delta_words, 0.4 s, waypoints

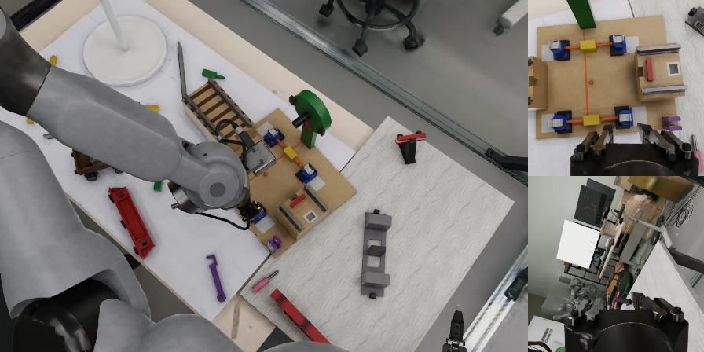R 343 871 87, 28 11 95, 31 93 -20, 33. L -25 919 307, 18 97 17, 58 3 -82, 33. Camera 1016, 0 93 37, 100 0 0

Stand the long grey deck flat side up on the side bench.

R right 0 open 1 L right 29 up 19 near 10 tipaway 6 cw 25 tipleft 3 close 1
